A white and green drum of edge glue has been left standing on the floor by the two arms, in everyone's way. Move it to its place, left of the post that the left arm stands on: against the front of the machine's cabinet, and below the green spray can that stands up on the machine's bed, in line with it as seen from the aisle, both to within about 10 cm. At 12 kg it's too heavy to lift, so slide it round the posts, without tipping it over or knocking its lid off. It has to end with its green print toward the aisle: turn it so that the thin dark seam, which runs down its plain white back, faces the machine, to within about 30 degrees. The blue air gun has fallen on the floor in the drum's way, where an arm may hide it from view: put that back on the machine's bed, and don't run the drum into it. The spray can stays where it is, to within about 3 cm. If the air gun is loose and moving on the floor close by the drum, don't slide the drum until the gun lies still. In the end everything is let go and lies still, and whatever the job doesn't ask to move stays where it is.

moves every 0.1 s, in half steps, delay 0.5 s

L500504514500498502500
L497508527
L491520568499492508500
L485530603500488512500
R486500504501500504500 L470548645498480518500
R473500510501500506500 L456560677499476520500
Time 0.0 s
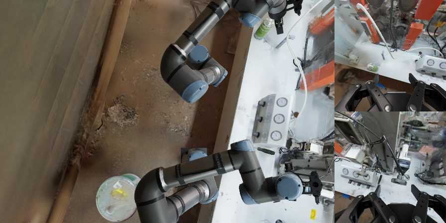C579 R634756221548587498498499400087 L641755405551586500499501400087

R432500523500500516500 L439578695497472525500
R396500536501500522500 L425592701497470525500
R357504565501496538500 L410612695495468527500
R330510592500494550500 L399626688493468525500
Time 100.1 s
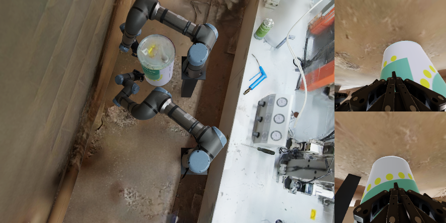C579 R452969423551576541439498579000 L449966457538575446580502560000

R500500500 L500500500
R494500501 L486504498
R494500501 L485504496
R494500501 L486502498
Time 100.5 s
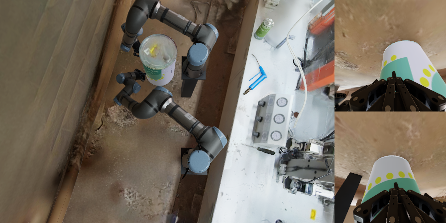C579 R456968424552576540441498580000 L452965457539575447579502561000

L490502497
L494500497
L496500497
hold
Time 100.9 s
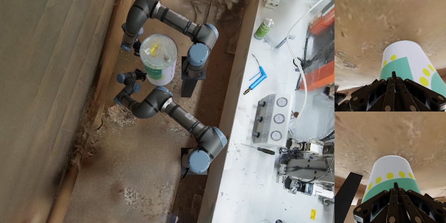C579 R456968424552576540441499581000 L453965458539575447579501561000

hold
hold
hold
hold
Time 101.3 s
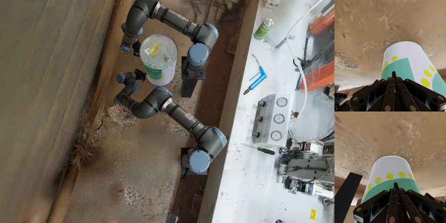C579 R456968424552576540441498580000 L452966457539575447580502560000

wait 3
R497492494
R495484491500502498500
R496474488 L494490503500494502500
R496464488 L486482504502488502500
R503462492 L494472499502488502500
R510460497 L501464494502490502500
R510468501 L507470491500494500500
R511476505 L511476493
R511482507 L509484495
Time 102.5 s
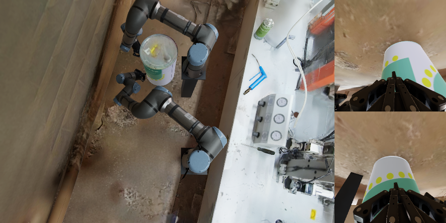C579 R455967423552575540441499581000 L451965457539575447579502561000

R509486507 L508488497
R507488505 L508490497
R507490505 L506492499
R505490505 L506492499
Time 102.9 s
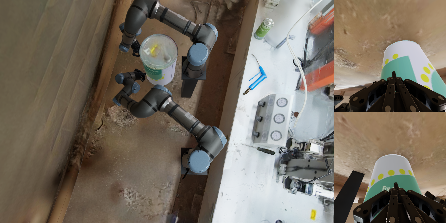C579 R456963422553575539441499581000 L451962456541576449577502564000

R505490505 L506492499
R505490505 L508492499
R507492505 L510494501
R509492505 L510494501
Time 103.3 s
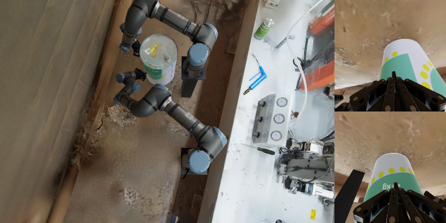C579 R457962422553575539441499581000 L453961456542575449576502564000

R511492505 L512494500
R515492506502502498500 L516496500
R517492506 L518496502
R515492506 L516496502
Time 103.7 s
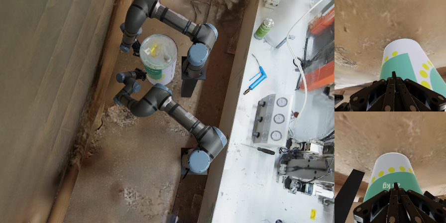C579 R457961423553575539441499581000 L453960456541576449576502565000

R513494506 L514496500
R511494505 L512498500
R509494505 L510498501
R507494505 L508498501
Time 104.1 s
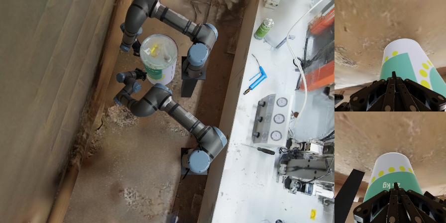C579 R458961423553575539441499581000 L453960456541576449576502565000

R507496505 L508498501
R506496503 L508498501
R506496503 L508498501
R506496503 L508498501
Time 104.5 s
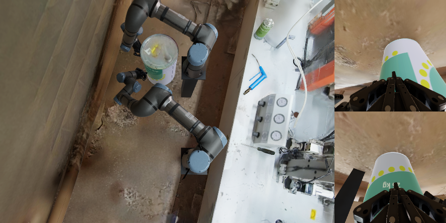C579 R459960423553575539441499581000 L454959456541576449576502565000

R507496505 L508498501
R507496505 L508498499
R506496503 L506500499
R506496503 L506500499
R506496503 L506500499
R509494505500502500500 L508498501
R511494505 L510498501
R513494504 L514498500
R515494506500504500500 L516496502
R517492506 L518496502
R519492506 L520496501
R523492505500506498500 L523496503500498498500
R525492507 L523494503
R527492507500506498500 L525494503
R527490507500506500500 L527494505
R529490506500506500500 L529494504
R531490508500506500500 L531494504
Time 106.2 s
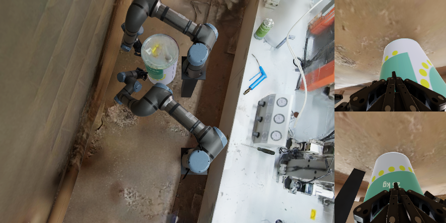C579 R460960423554575539442499582000 L456959456541576449576502565000

R533490508500508498500 L533492504
R535490508500508498500 L533492504
R535490508500508498500 L533492504
R535488508500508498500 L533492506
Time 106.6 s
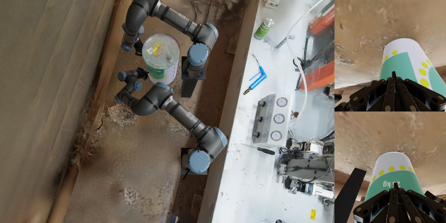C579 R462960423555575537444500583000 L458959456541576450576502565000

R535488508500506498500 L533492506
R535488508498506498500 L533492506
R537488507498506498500 L535492506
R537488507498508498500 L535492506
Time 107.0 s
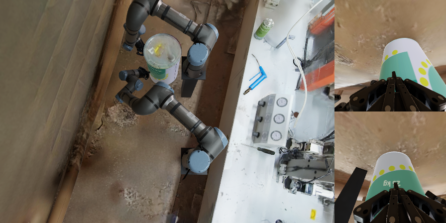C579 R465959424556575536446500584000 L461958457542576450576502565000

R537490507500508500500 L535492506500498498500
R537490507500508500500 L535492506
R535490508500508498500 L533492504
R535488508500508498500 L533492504
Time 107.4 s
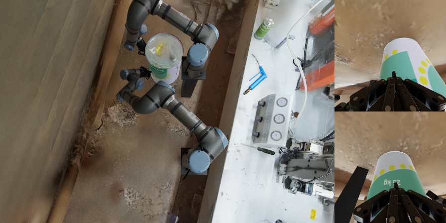C579 R469958424557575534448501586000 L464957457542576450576502565000

R535488508500508498500 L533490504
R535488508500508498500 L533490506
R535488508500506498500 L533490506
R535488508500506498500 L533492506
